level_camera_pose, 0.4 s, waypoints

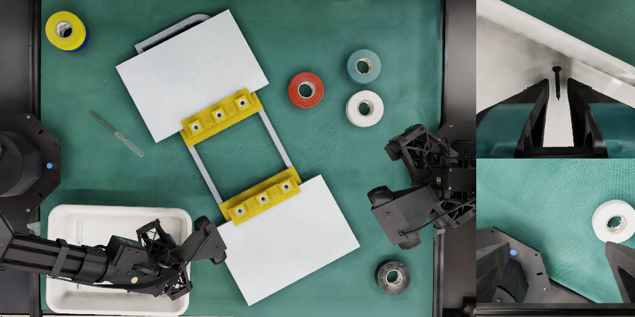R 286 665 -36, -6 100 -1, -55 -2 84, 70. L -139 869 -213, -7 100 -3, 45 0 -89, 14. Camera 884, 2 100 -2, 100 -2 0
R572666241494600499445498584070 L465717197493600497545500411014

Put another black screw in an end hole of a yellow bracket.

R572666241494600499446498584070 L466716197494600496546499411014
